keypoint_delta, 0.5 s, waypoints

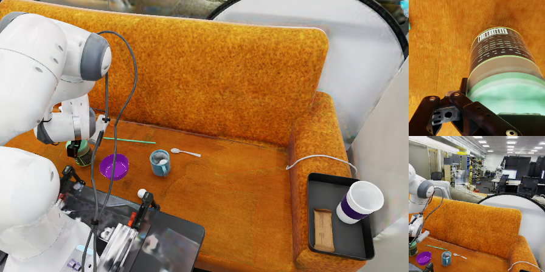R -527 986 686, -29 96 -1, -14 -5 -99, 83. Camera 1065, 0 79 61, 100 0 0

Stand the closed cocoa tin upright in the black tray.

R574419466521503462502504549
